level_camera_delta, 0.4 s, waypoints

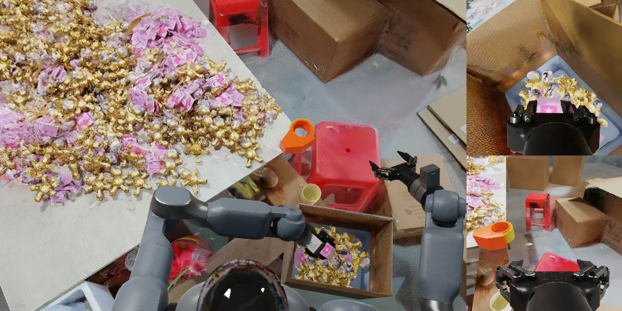R 486 1200 489, -26 60 76, 94 0 33, 103. L 314 1359 195, 56 81 -17, -64 30 -70, 47. Camera 1595, -1 92 38, 100 2 0

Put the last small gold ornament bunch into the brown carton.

R500500500500500500501 L501501499500500500455
